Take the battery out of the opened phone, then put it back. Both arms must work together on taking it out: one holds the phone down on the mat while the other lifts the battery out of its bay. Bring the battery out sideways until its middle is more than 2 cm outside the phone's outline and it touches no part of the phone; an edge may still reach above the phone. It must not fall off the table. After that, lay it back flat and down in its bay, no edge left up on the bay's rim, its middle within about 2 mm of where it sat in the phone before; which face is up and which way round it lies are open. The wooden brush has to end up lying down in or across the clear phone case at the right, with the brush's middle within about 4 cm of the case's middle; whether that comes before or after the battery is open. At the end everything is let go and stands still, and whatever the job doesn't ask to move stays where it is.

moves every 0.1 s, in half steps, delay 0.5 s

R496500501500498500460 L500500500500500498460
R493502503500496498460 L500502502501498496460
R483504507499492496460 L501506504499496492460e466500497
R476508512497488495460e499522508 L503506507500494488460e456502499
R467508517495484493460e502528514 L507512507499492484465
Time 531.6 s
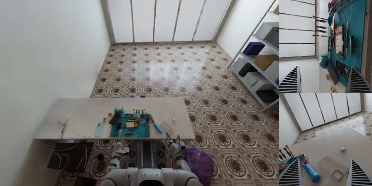C549 R569778350502535594594531486119e607728195 L444782353501537593499593463118e455743188

R460504522497482491471 L507516507499490480490
R445506526496476489486 L504516513500488476500e482516509
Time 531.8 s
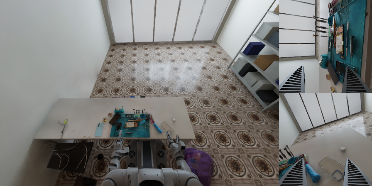C549 R569778350501535594594531487087e607728196 L444782353501537593500593463087e455743188

R439510529494470489500 L504516515498486471500e472520512
R436512533494468487500 L506516515498488473500
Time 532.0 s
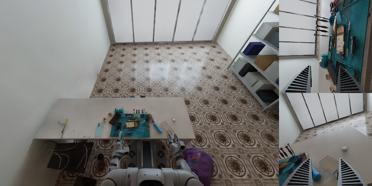C549 R567779351499536593595530490054e608729197 L444782354501536593504593464053e452744188

R434514534494468485500e548528594 L506514515500488474500
R454506525498478490500e532518570 L504510511501490482500e480514509
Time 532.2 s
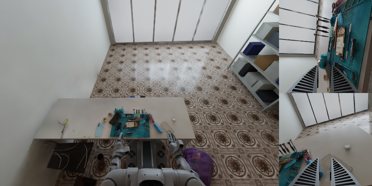C549 R564780352495538592596527494022e609731199 L445783354500537593511592463030e451744189

R457502528498478490500 L503512509499490482500e470514510
R443512530494472487500 L506512511499490478500
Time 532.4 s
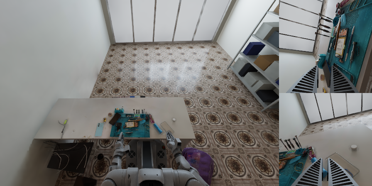C549 R558781355488540591597524503012e613734204 L445785356499537593522591464030e450746190

R456504525498478488500 L504508511500492484500
R455504527500476488500 L504510511499490482500e490518515
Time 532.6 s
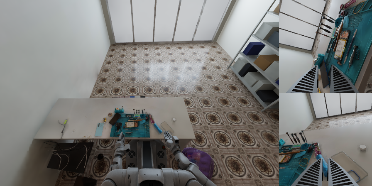C549 R551783358480544588597520513012e617736212 L446786357499537593531588465030e449748191

R443514530494472487500 L506514513498488475500e485522518
R458506526498478490500e516492590 L502510510500492484500
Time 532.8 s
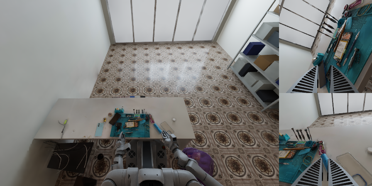C549 R546784360474546585597517520012e621738221 L446787358498537593539586466030e449749192

R457500530500476488500e516472596 L504508511500492484500
R446502538496472487500 L508512513500488476500
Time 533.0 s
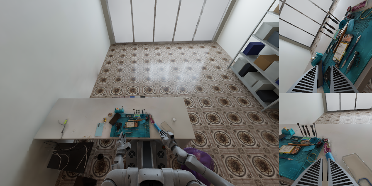C549 R541785362469549582595514528012e625737230 L447788359498538593546583467030e448751193

R463488541502478488500 L504510511499490482500e488518514
R457480554504474486500e472574591 L502510510499490482500e479518515
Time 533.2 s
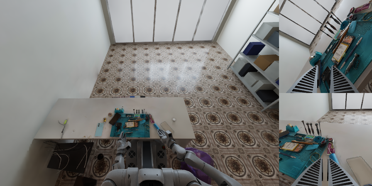C549 R536787364464552578593511536012e628736239 L447789360497539592553579469030e447752194

R442480562502468484500e443622608 L506510513501490478500
R439474555504472490500e440608598 L504506513501492482500
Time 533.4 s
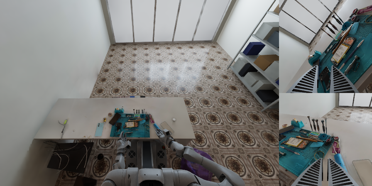C549 R531789365459555573590509543012e630733249 L448790361497539592558576470030e447754196

R427472553502470490500e431582617 L502510510499490482500
R430484550500470490500 L508512513500488476500e497518518
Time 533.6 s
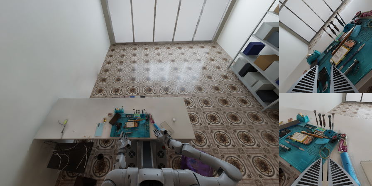C549 R526793366455559568586508550012e631732258 L448791362496539592565571473030e449756197

R453480543503478492500 L504510511501490482500e479516515
R454486537499478492500 L504510511500492484500
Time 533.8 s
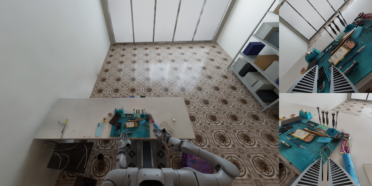C549 R524795368454562563583505555012e629737264 L449792363496540592571566475030e447757199

R442504534494472489500 L508512513499490478500
R454492533499480492500 L504508511499490482500
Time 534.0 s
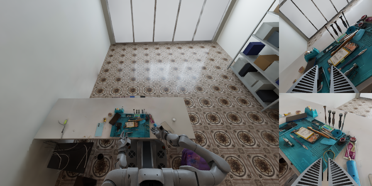C549 R517795371450565558577503564012e623747273 L449793364495540592576561477030e449759200

R454492535499480492500e468466576 L504508511499490480500e494514515
R445512530494472489500e460454589 L508512513500488476500e489516519
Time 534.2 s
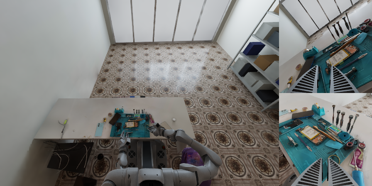C549 R511795375447567552570501571012e617752284 L450794365495540591582555481030e450760201

R461486544501482492500 L504508511500492484500
R456490538501480492500 L504508511501492482500
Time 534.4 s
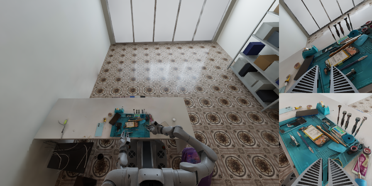C549 R506797377445570545564500577012e612753292 L450795366495541591585549483030e449761202

R445514528494472489500e448446575 L504512513499488478500e506512515
R455498531497480493500e460448561 L502510510500490484500e489514517
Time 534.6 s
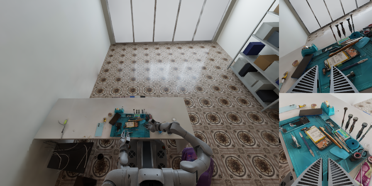C549 R501797379444573540557500582012e607751301 L451796367494542591589543486030e451763204

R455490544505490497500 L506510511500492484500
R450512533501492496500 L508512511499490478500
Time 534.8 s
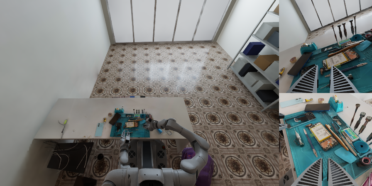C549 R497799382443575533550499587012e604748308 L451797368494542591593536489030e451764206

R454512521498492498500 L502510510499492482500e500512514
R462508520 L498508510500492486500e484512514
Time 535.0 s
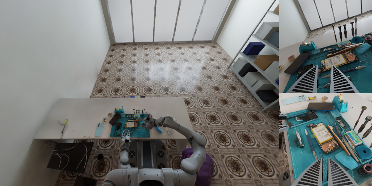C549 R492802383444579526542500591012e600744314 L452798369494542590595529492030e452765207

R467512517 L501506508500494490500
R472514512 L503506507500494490500
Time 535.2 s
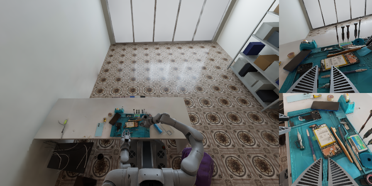C549 R488802387444580523537499593012e595740320 L452799370494543590597523496030e452766208

R478510509 L501506506500496490500
R483508507 L501504506499496492500e478508509
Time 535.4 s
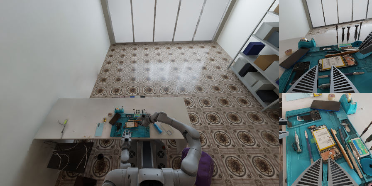C549 R483804389445581521534499594012e590739323 L453800371494543590599516499030e454767209

R487508506 L501504504499496494500e468508509
R489508504e495494505 L501500504501498496500
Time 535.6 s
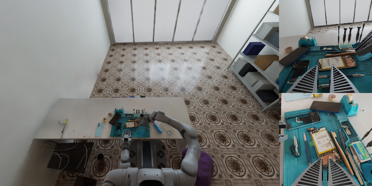C549 R480805391445581520533499594012e587739325 L453801372494543590599511501030e452768210

R489506504 L503500505
R490500511 L501500504501498496500
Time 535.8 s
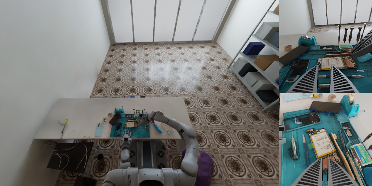C549 R478807392445581520533499594012e584739326 L453802372494544590600508503030e453768211

R493502507 Le481504505
R493504505 L497500504501498496500e475504506
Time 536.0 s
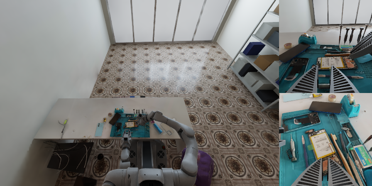C549 R476808393445581520533499594012e583739326 L453802373494545589600505505030e452769212

R493506505 L497500504
R495504503 L500500502
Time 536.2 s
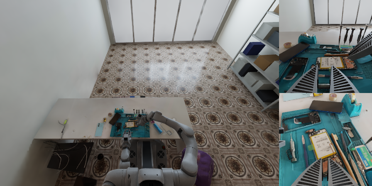C549 R475809393445581520533500594012e582739326 L454803373494545589600503505030e450769212

hold
hold
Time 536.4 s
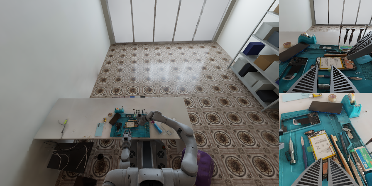C549 R474809394444581520533500594012e581739327 L454803373494545589600502505030e450769212

hold
hold
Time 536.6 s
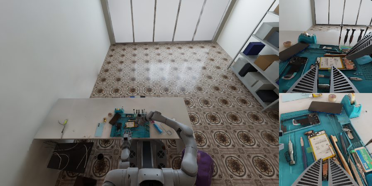C549 R474809394444581520533499594012e581739327 L454803373494545589600501506030e448769213

hold
L505504509500498498500e494508511
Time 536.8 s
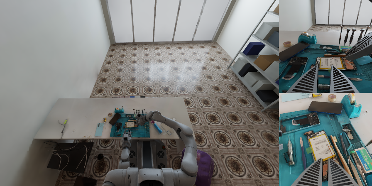C549 R473810394444581520533499594012e580739327 L454803373494545589600501506030e448770213

L518516525497498493500e474522536
L530530539495500495500e449536567
L527540547492500501500e434538583
L518538541491502505500e438530584
L508524530493502505500e456518560
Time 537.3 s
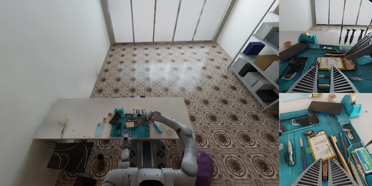C549 R473810394445581520533499594012e580739327 L454803374494544589600501507030e447770213

L502508514e481508529
L503500505
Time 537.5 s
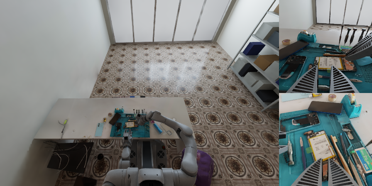C549 R473810394445581520533499594012e580739327 L456806376494546589600498508030e444772218

L504502499
hold
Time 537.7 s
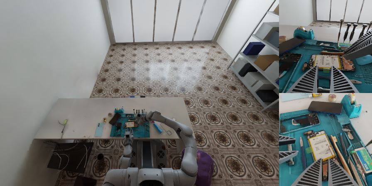C549 R473810394445581520533499594012e580739327 L458810380494549587600498508030e438776225

hold
hold
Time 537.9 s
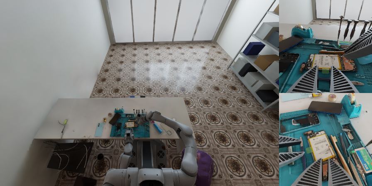C549 R473810394445581520533499594012e580739327 L458812383493551586600500508030e435777230

R500504500 L500506500
R500510500 L500508502
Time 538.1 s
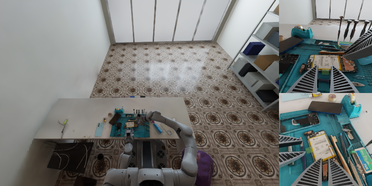C549 R473810394445581520533499594012e580739327 L459812383493551586600500508030e434778231

R502520498 L501512508
R505528497 L502514512
R505522497 L502508510
R505518497 L503506509
R507518497 L501508508
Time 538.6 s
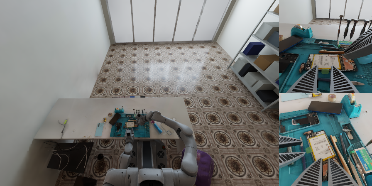C549 R473810395445581520533499594012e580739327 L459813383493551586600500508030e434778231

R507518497 L501508508
R507514497 L501504506
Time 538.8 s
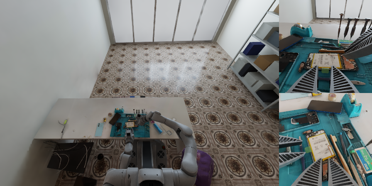C549 R473812395445581520533499594012e580740327 L459814384493551586600500508030e434778232

R507512497 L501502506
R507510497 L501504506
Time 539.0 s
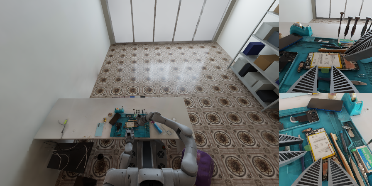C549 R474814395444581520533499594012e580740326 L459816385493551586600500508030e434778233

R507510495 L499504508
R505510495 L499502506
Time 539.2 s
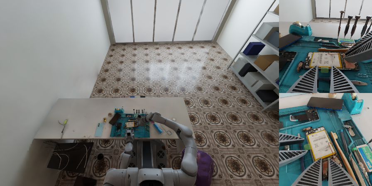C549 R474815394444581520533499594012e581741326 L459817385493551586600500508030e434778233

R503508494 L499500504
R503508494 L499500504
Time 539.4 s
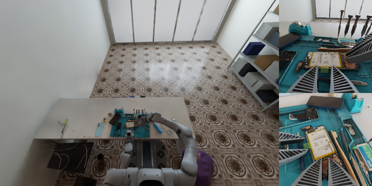C549 R475816394444581520533499594012e581741325 L459817386493551586600500508030e434778233

R503506494 L501500504
R503506494 L499498504
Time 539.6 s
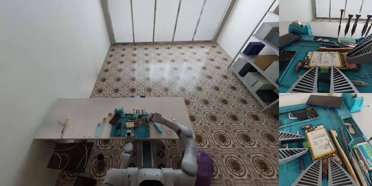C549 R475817394445581520533499594012e581742325 L459818386493551586600500508030e434778234

R503506494 L500496502
R503506494 L500496502
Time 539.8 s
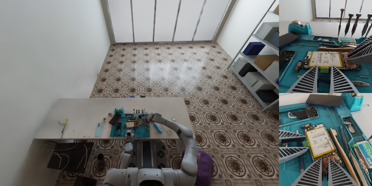C549 R476817394444581521533499594012e582742325 L459818386493551586600500508030e434778234

R503506496
R503506496
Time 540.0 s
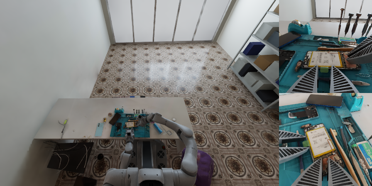C549 R476817394444580521533499594012e582742325 L459819386493551586600500508030e434778234

R503506496
R503506496
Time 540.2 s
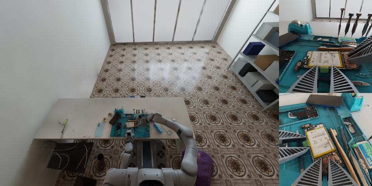C549 R476817394444580521533499594012e582742325 L459819387493551586600500508030e434779234

R503506496
R503506496
R503506496
R503506496
R503506496
R503506496 L500500500500500500494
R503506496 L500500500500500500494
R503506496 L500500500500500500488
R503506496 L500500500500500500488
R503506496 L500500500500500500489
R503506496 L500500500500500500490
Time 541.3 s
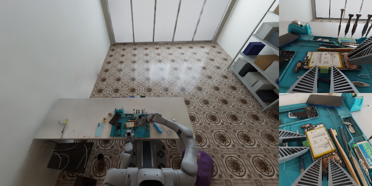C549 R476817394444580521533499594012e582742325 L459818387494551586600500507029e434779234

R503506496 L500500500500500500494
R503506496 L500500500500500500494
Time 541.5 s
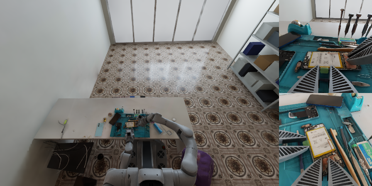C549 R476817394444580521533499594012e582742325 L459818387494551586600500507019e434779234

R503506496 L500500500500500500494
R503506496 L500500500500500500504
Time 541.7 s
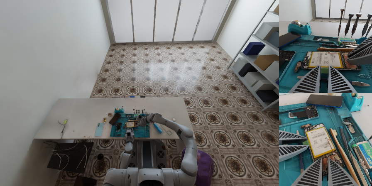C549 R476817394444580521533499594012e582742325 L459818387494551586600500507018e434779234

R503506496
R503506496
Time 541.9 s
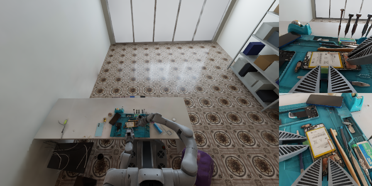C549 R476817394444580521533499594012e582742325 L459818387494551586600500507017e434779234

R503506496 L500500502
R503506496 L501498504
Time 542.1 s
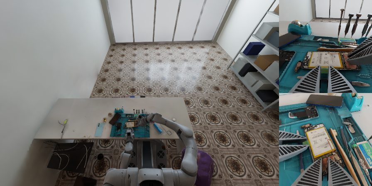C549 R476817394444580521533499594012e582742325 L459818387494551586600500507017e434779234

R503506496 L502498502496500499500
R503506494 L502496502494500501500
R503506494 L500494502494500499500
R503506496 L502494502494500499500
R503506496 L500494502494500499500
R503506494 L500494500494500499500
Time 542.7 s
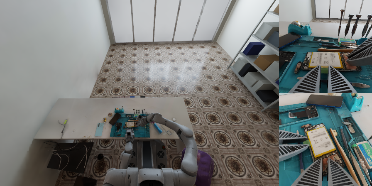C549 R476817394444580521533499594012e582742325 L459818387494551586600500507017e434779235

R503506496 L500496498
R503506496 L501498496496500499500
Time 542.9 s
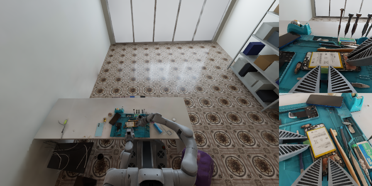C549 R476817394444580521533499594012e582742325 L459818387494553584600500507017e435779236

R503506494 L502500488
R503506496 L500498484
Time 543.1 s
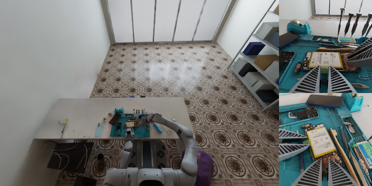C549 R476817394444580521533499594012e582742325 L459817387494555583600500507017e436780238

R503506496 L502502472
R503506494 L504502462
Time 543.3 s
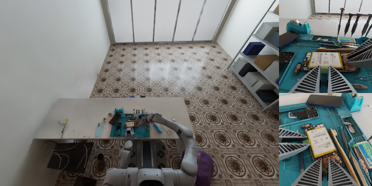C549 R476817394444580521533499594012e582742325 L459817387494556582600500507017e436780239

R503506496 L503498456
R503506496 L501496456
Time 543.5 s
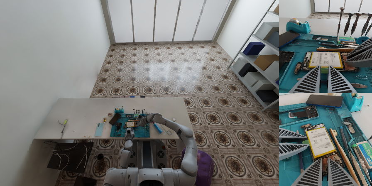C549 R476817394444580521533499594012e582742325 L459816387495557582600500507017e436781239

R503506494 L499500467
R503506496 L498500471
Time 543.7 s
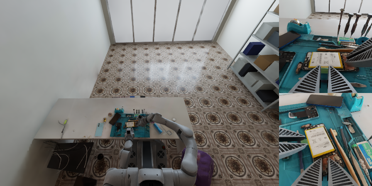C549 R476817394444580521533499594012e582742325 L459816386495557582600500507017e436780238

R503506496 L498498473
R503506494 L498498475
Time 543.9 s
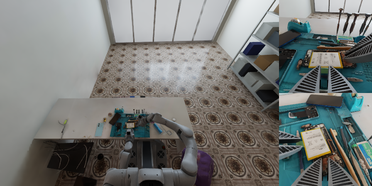C549 R476817394444580521533499594012e582742325 L460815382495557582600499507017e436779235

R503506496 L497500479
R503506496 L498500486
